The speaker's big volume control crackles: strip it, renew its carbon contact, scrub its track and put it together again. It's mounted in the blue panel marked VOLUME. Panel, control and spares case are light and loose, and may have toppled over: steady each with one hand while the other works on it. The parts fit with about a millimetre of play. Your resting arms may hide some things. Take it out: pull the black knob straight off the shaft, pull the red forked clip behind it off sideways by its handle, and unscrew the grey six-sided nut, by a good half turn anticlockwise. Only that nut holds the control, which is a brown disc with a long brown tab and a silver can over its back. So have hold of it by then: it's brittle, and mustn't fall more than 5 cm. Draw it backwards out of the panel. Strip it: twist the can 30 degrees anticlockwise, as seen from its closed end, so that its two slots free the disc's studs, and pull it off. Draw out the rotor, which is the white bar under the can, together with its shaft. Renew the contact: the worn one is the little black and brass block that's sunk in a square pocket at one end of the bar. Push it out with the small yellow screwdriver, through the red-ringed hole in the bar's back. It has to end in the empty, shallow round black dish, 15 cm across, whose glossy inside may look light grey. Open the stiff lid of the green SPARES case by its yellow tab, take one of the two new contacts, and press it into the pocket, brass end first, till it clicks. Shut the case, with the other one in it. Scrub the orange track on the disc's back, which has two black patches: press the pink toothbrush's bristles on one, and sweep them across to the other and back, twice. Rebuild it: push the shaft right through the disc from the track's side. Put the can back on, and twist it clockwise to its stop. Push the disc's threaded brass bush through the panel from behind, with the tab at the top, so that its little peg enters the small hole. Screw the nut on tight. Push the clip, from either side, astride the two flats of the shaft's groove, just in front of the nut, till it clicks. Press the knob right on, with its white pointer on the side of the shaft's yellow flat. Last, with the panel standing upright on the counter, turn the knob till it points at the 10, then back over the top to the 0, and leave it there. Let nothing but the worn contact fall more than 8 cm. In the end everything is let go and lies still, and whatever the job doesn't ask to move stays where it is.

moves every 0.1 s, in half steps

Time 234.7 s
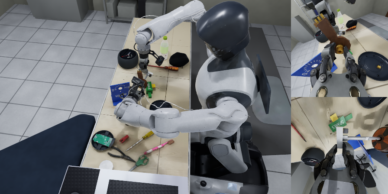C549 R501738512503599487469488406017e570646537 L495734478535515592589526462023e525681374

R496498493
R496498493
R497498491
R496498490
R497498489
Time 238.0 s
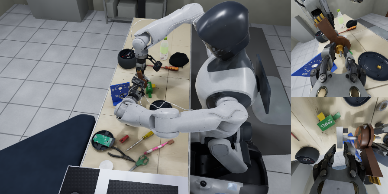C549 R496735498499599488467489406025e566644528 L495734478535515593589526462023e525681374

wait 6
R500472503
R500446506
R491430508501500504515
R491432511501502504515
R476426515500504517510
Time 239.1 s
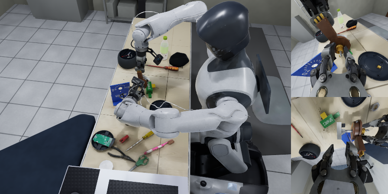C549 R495721499497599488468487406039e571640527 L495734478535515593589526462023e525681374

R460420519498504530500
R456414520495504538500
R456414520495504538500
R457412519493506537500
R454412519495506538500
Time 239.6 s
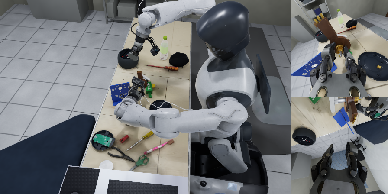C549 R483700503465592485471474408040e581636533 L495734478535515593589526462023e525681374

R456414520495504538500
R457414519492504538500
R457414522492506538500
R457414522495506538500
R457414519495504538500
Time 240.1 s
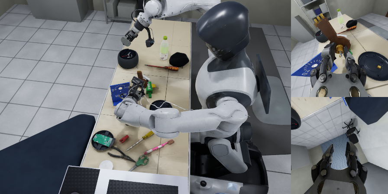C549 R471677508435574482479460411040e588635539 L495734478535515593589526462023e525681374

R457416519493504537500
R456416520493504537500
R456414520493504537500
R457414522493506537500
R456416523493506537500e492520524
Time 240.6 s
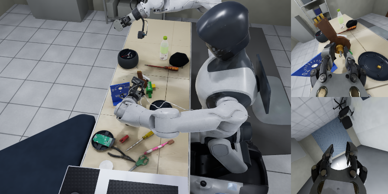C549 R460654512413546481492451413040e590637543 L495734478535515593589526462023e525681374

R456418523493504537500e485522522
R454418521492504538500
R474456516457518513500
R491494508421526490500
R497504503411526485500
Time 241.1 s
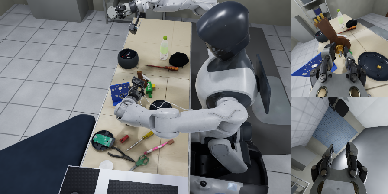C549 R454642514405527482488420441040e586643548 L495734478535515593589526462023e525681374

R497504506411528485500
R498506507411528485500
R497506506411528485500e474542525
R498506504411528485500e474540522
R499508501410526484500
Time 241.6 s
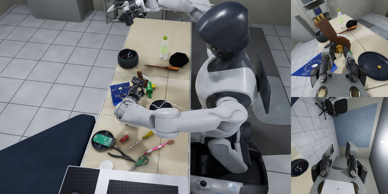C549 R454642514404525485472408525040e581651554 L495734478535515593589526462023e525681374

R498510504410526484500
R498508504411526485500
R498508504413526484500
R499508501411526482500
R499506501411526482500e473538509
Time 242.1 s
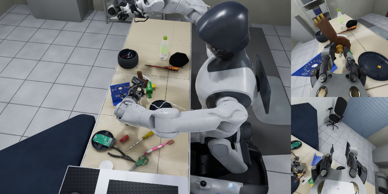C549 R454642512405527487478464591040e577656555 L495734478535515593589526462023e525681374

R497508503413526484500e470544509
R510532490444516479500
R524552482479504473500
R535558473491500470500
R536558474491502470500
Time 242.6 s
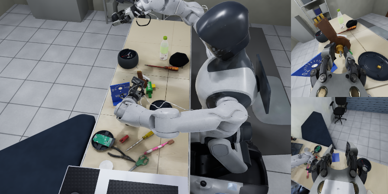C549 R460651509411543486487504599040e574661556 L495734478535515593589526462023e525681374

R525538479496502482500
R523540481496502482500
R533554477492504472500
R524542482496502479500
R523540481496502479500
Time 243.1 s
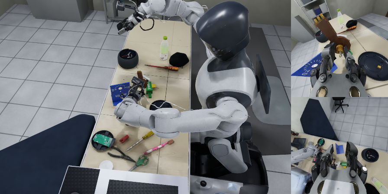C549 R467661504421559486491512599040e573659555 L495734478535515593589526462023e525681374

R533556477494504470500
R522542482496502479500
R523540484498504480500
R533554480495508472500
R524542482496504479500
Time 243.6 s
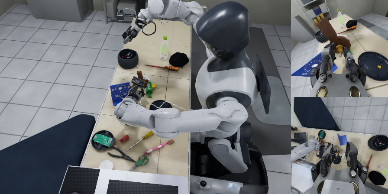C549 R474672499435574486499518598040e572658553 L495734478535515593589526462023e525681374

R524542482498504480500
R533556480495508472500
R523544481498504477500
R523544481499504479500
R533554480498508472500e499478482
